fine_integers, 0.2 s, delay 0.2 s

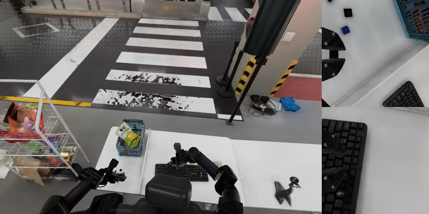R 449 -35 65, 9 29 -95, 17 -95 -28, 23. L 344 326 56, 31 -48 -82, -58 -78 24, 15. Camera -101 31 1332, 69 3 -72, 6 -100 2
44938,-3494,6493,-28387,-2198,-1633,2303,34412,32582,5613,25724,-7463,6274,1498

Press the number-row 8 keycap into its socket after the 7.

43095,431,9762,-25363,-3421,-2504,2370,35747,28554,9228,23211,-6038,7029,0
